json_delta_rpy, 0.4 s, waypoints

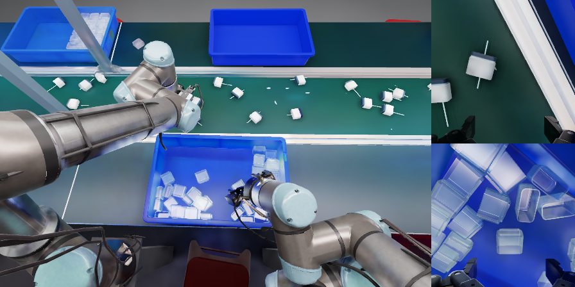R 246 -79 67, 35 24 -91, -56 83 0, 88. L 533 181 42, 4 8 -100, -87 49 0, 87. Camera 74 -7 765, 41 2 -91, 2 -100 -1

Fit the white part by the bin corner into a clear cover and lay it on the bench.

{"right": {"position": {"x": -0.5, "y": 0.1, "z": -0.4}, "rotation": {"roll": 0.0, "pitch": 0.0, "yaw": 0.1}}, "left": {"position": {"x": -2.8, "y": -90.6, "z": -3.8}, "rotation": {"roll": 0.0, "pitch": 0.0, "yaw": -14.6}}}
